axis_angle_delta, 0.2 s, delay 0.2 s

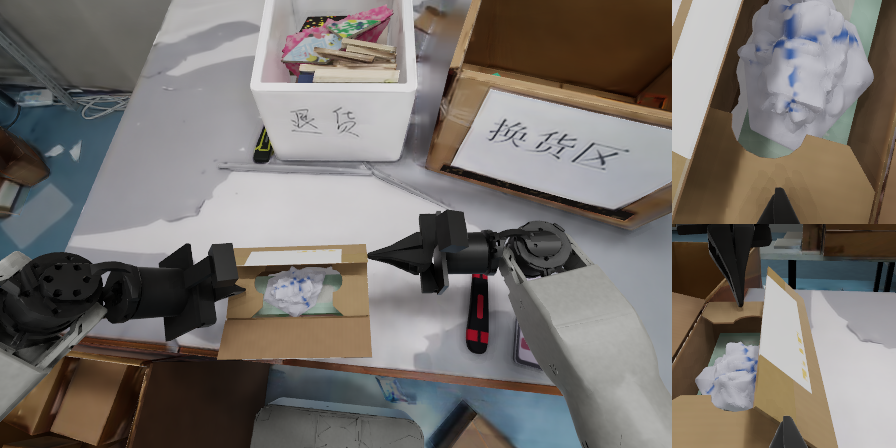R 474 -52 166, -8 99 -9, 100 9 0, 0. L 410 146 151, 21 -51 -83, -93 -37 -1, 0. Camera 337 -30 615, 37 8 -92, 10 -99 -5

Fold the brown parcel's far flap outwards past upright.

right position: -1.9 -1.1 -0.3; rotation: -0.98 -0.15 0.10 5.4
left position: -0.1 -0.1 -0.5; rotation: 0.94 0.28 0.19 0.8; gripper: 0.0
